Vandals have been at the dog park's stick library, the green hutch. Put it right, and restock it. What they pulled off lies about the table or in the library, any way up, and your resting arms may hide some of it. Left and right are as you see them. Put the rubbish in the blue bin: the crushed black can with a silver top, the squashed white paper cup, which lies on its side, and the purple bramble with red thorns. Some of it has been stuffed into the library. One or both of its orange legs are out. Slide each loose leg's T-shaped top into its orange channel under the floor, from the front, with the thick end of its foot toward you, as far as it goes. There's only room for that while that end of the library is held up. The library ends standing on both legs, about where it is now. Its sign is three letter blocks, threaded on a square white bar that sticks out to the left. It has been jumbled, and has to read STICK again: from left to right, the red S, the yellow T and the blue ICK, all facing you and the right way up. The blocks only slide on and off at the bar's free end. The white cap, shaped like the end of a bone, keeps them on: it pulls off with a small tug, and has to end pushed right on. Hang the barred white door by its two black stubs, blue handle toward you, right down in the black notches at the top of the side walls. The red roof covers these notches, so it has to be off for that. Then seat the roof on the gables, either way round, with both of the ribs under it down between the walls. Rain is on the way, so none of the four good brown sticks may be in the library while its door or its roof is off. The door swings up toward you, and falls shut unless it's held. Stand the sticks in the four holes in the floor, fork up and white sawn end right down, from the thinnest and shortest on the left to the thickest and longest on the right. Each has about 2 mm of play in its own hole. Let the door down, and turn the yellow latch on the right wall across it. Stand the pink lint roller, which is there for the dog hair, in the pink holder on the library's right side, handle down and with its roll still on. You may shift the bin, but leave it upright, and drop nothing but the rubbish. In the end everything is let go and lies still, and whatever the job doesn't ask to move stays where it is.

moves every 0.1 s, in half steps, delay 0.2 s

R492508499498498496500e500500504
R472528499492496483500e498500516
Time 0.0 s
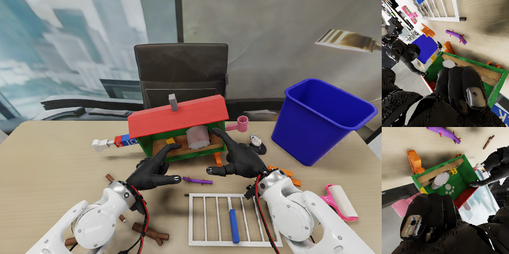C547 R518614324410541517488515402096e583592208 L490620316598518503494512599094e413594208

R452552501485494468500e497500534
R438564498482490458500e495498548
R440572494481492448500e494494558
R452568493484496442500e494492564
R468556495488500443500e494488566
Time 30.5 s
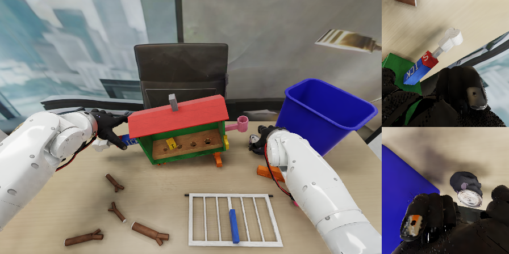C547 R574648360479597515441500419075e571586242 L431622352516599503489499599094e404580238

R498504500500500500460
R498504498498500500460
R498506496498498500460
R498506498500498500460
R498478498
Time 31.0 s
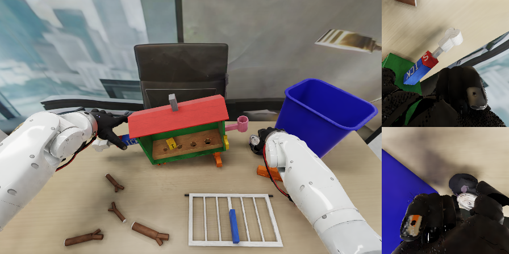C547 R574648360479597516441500419054e571586243 L431622352516599503489499599094e404580238

R498452496
R500428496
R501422492504500498490
R502414476511502495490
R502406464513502491490
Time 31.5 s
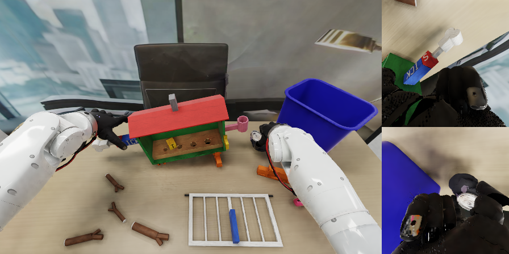C547 R573636359480597515441500419054e575586239 L431622352516599503489499599094e404580238

R498406456513500491490
R498402458515500491490
R500402456513500491490
R498402456513500491490
R500402458515502491490
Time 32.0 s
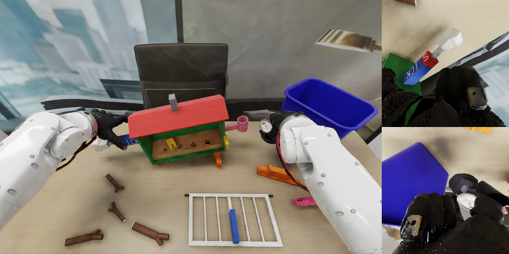C547 R573612348487596526440514421054e583587229 L431622352516599503489499599094e404580238

R498404458513502491490
R498402458513500491490
R498400458515500491490
R501440474509500495490
R499480494
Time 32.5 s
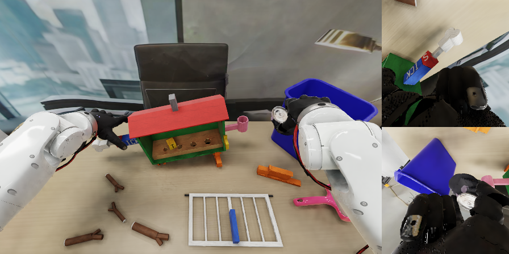C547 R573588337495593537441527424054e589586224 L431622352516599503489499599094e404580238

hold
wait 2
R513496509502500498490e500500502
R547484535507504493490e495500510
R590470561514508485490e490500521
R623464578518508484490e487498529
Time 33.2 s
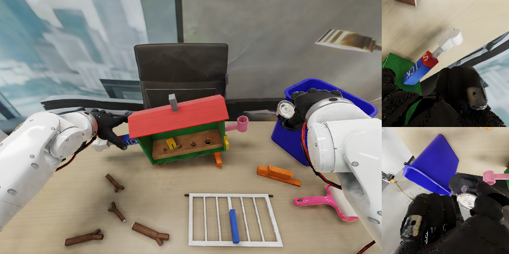C547 R577584339498592540442531425054e590585224 L431622352516599503489499599094e404580238

R641470580516508483490e485496533
R646480571513506487490e484496537
R629492559511502493490e484494537
R608506545506502497490e485494533
R577512532504500500490e487494527
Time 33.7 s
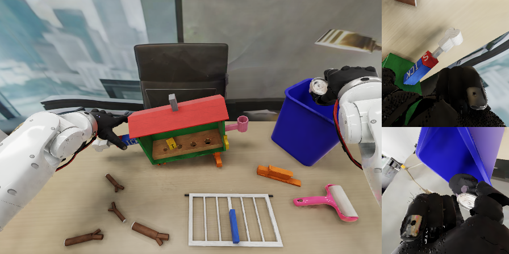C547 R609578358512585552445549432054e587584231 L431622352516599503489499599094e404580238

R544510518e492496517
R520504506e495498508
R504498502
hold
hold
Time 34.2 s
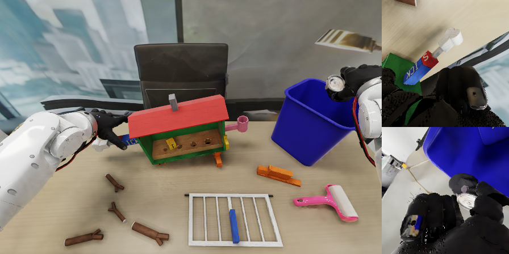C547 R620580362512584553445550433054e585583235 L431622352516599503489499599094e404580238

hold
hold
R500498500502498500536
R500500500502498500536
R500502500500500500528
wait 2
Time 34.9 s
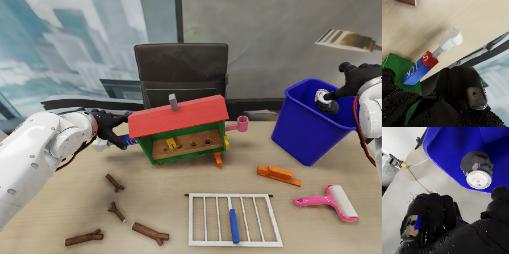C547 R620579362511584554446551433084e585583235 L431622352516599503489499599094e404580238

hold
hold
hold
hold
hold
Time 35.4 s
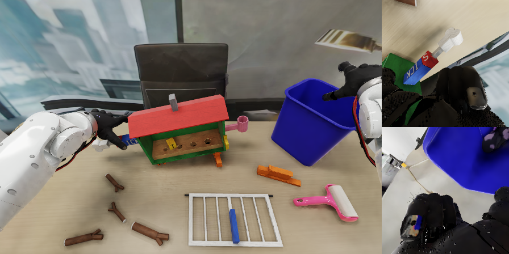C547 R619580362511584554446550433085e585583235 L431622352516599503489499599094e404580238

hold
hold
hold
hold
hold
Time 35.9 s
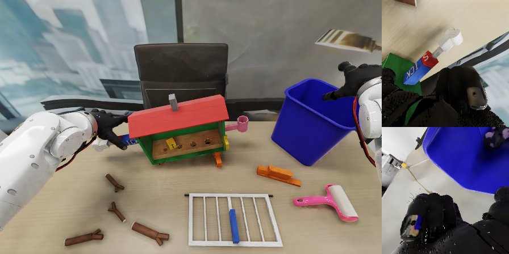C547 R619580362511584554446550433085e585583235 L431622352516599503489499599094e404580238

hold
hold
hold
hold
hold
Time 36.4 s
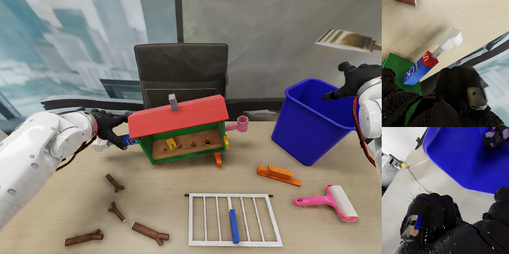C547 R619579362511584554446550433085e585583236 L431622352516599503489499599094e404580238

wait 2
R470500499489500493500
R440500500479500486500
R445492507487498489500
R445494507485496488500
R438498502477498486500
R445492505485498488500
R445492507485498488500
